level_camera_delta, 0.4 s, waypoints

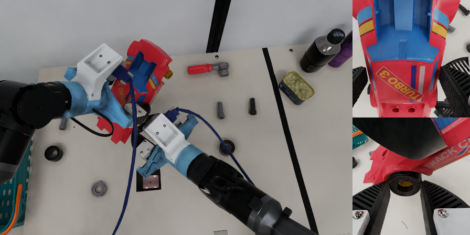R -80 558 172, -64 52 57, 67 1 74, 39. L -115 496 232, 39 81 44, 75 0 -66, 93. Camera 723, -1 94 33, 100 1 0

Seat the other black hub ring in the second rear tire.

R501501500507501507487 L500500500500500500461
